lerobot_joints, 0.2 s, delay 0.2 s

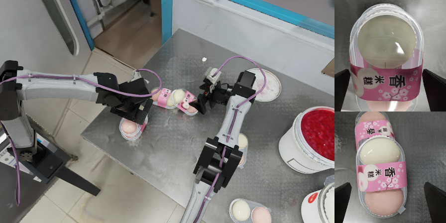R joints 8 153 145 -62 -71 -72, 526 -90 114, -1 95 -31, 100 3 4, 87. L joints -40 109 84 -49 -18 -47, 318 76 85, 39 7 -92, 16 -99 -1, 87. Camera 63 -255 823, 41 27 -87, 55 -83 0
{"right_j1.pos": 7.6, "right_j2.pos": 153.2, "right_j3.pos": 144.6, "right_j4.pos": -61.7, "right_j5.pos": -70.7, "right_j6.pos": -71.6, "right_grip.pos": 100, "left_j1.pos": -40.5, "left_j2.pos": 109.1, "left_j3.pos": 83.6, "left_j4.pos": -49.1, "left_j5.pos": -18.1, "left_j6.pos": -46.9, "left_grip.pos": 100}

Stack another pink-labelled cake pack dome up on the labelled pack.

{"right_j1.pos": 11.0, "right_j2.pos": 156.9, "right_j3.pos": 144.5, "right_j4.pos": -57.9, "right_j5.pos": -70.2, "right_j6.pos": -69.6, "right_grip.pos": 100, "left_j1.pos": -40.5, "left_j2.pos": 109.1, "left_j3.pos": 88.6, "left_j4.pos": -53.6, "left_j5.pos": -18.3, "left_j6.pos": -46.9, "left_grip.pos": 100}
